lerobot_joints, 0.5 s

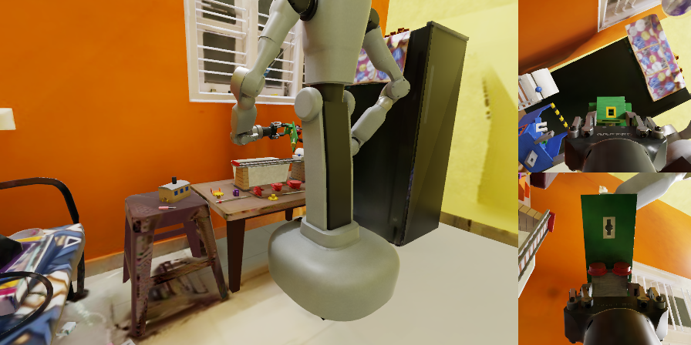R joints -87 61 -17 68 -91 -20 69, 219 -30 332, 68 70 24, -40 7 92, 60. L joints 66 -59 7 -64 -53 25 77, 269 1 352, -3 -100 6, -41 7 91, 48. Camera -814 885 450, 81 -53 -25, -54 -84 1
{"right_j1.pos": -87.3, "right_j2.pos": 61.4, "right_j3.pos": -16.9, "right_j4.pos": 68.0, "right_j5.pos": -90.7, "right_j6.pos": -20.3, "right_j7.pos": 68.6, "right_grip.pos": 59, "left_j1.pos": 66.0, "left_j2.pos": -58.8, "left_j3.pos": 6.7, "left_j4.pos": -64.1, "left_j5.pos": -53.4, "left_j6.pos": 24.8, "left_j7.pos": 77.0, "left_grip.pos": 47}

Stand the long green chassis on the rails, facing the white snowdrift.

{"right_j1.pos": -86.7, "right_j2.pos": 61.7, "right_j3.pos": -17.3, "right_j4.pos": 68.3, "right_j5.pos": -90.9, "right_j6.pos": -20.2, "right_j7.pos": 67.7, "right_grip.pos": 19, "left_j1.pos": 66.0, "left_j2.pos": -58.7, "left_j3.pos": 6.7, "left_j4.pos": -64.2, "left_j5.pos": -53.4, "left_j6.pos": 24.8, "left_j7.pos": 77.0, "left_grip.pos": 3}
